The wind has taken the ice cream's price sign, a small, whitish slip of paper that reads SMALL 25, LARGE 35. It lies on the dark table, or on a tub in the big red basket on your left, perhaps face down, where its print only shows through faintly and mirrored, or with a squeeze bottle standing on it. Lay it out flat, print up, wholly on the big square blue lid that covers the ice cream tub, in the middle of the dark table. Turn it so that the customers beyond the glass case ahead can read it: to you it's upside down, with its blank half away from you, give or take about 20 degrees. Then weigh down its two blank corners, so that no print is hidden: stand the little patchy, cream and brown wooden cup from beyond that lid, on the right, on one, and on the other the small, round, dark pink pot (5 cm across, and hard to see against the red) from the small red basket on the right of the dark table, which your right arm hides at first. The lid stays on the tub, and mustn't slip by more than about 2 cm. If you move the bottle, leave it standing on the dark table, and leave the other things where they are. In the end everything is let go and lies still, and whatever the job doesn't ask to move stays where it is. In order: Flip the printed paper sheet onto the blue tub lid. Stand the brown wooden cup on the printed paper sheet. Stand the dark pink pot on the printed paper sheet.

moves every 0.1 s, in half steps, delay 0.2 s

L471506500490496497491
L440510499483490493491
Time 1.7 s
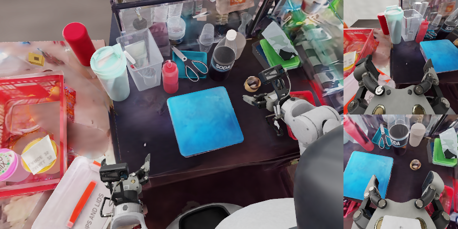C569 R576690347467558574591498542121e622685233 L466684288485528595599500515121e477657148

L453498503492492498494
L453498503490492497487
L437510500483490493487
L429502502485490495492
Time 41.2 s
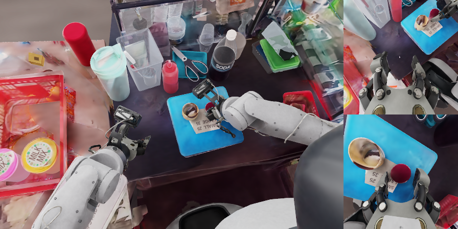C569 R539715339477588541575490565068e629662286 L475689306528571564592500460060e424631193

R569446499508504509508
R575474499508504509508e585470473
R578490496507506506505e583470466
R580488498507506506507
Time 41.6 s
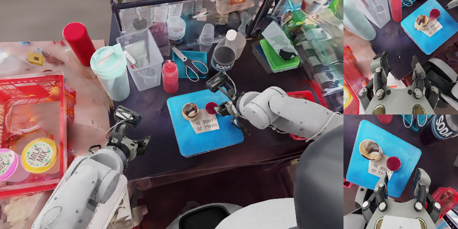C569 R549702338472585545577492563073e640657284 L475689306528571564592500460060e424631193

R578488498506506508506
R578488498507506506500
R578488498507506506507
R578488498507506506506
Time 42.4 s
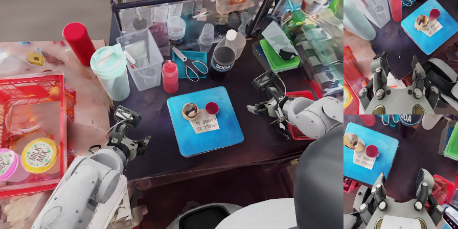C569 R578696338465576555583498556087e668638267 L475689306528571564592500460060e424631193

R551496496504504501500
R543498496502502501505
R534496498502502501505
R528498496502500501500
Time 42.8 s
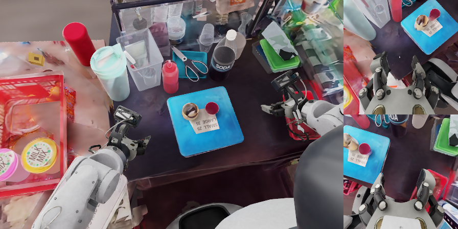C569 R589694338464572559585499553092e675623262 L475689306528571564592500460060e424631193

R520498495
R520500495500502500500
R516498496
R514500496502500501500
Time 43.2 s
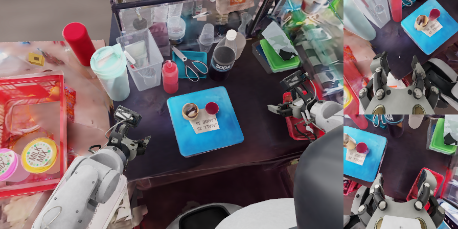C569 R594693338464571561585499552096e676614261 L475689306528571564592500460060e424631193

R513498498
R512502495
R505502497
hold
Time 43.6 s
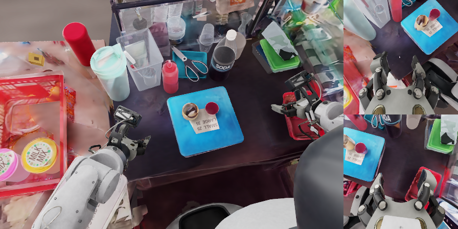C569 R597693338463570562586500551096e676610260 L475689306528571564592500460060e424631193

hold
hold
hold
hold
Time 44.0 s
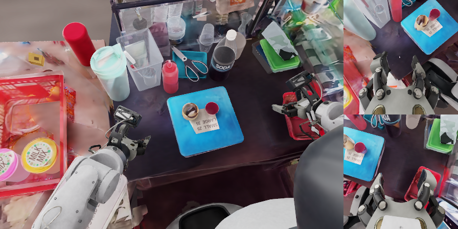C569 R597693338464570562586499551096e676609260 L475689306528571564592500460060e424631193

hold
hold
hold
hold
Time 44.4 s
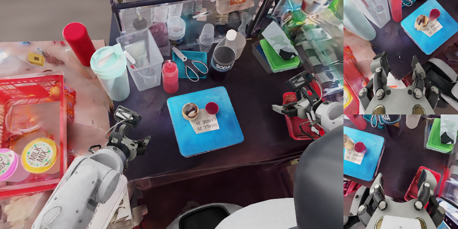C569 R597693338464570562586499551096e676609260 L475689306528571564592500460060e424631193

hold
hold
hold
hold
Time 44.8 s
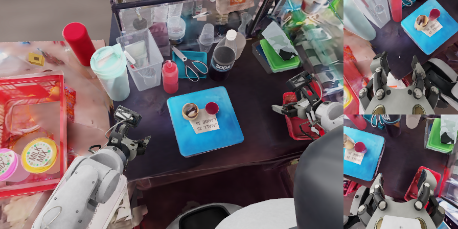C569 R597693338464570562586499552096e676609260 L475689306528571564592500460060e424631193

done
